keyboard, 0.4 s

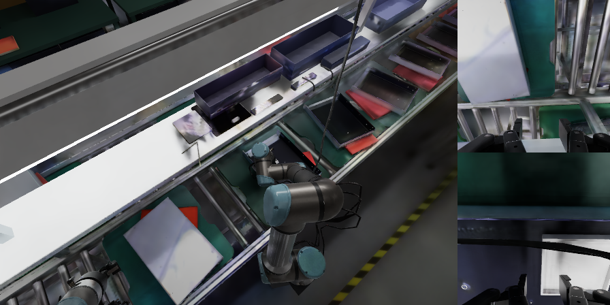R 249 1208 653, 36 90 26, -59 0 81, 43. L -395 840 78, -27 88 39, -83 0 -56, 48. Camera 1269, 0 86 52, 100 0 0

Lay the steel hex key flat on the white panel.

R> a27 r103 s8 q14 z13 L> d55 f2 w98 k2 e5 l1 x19
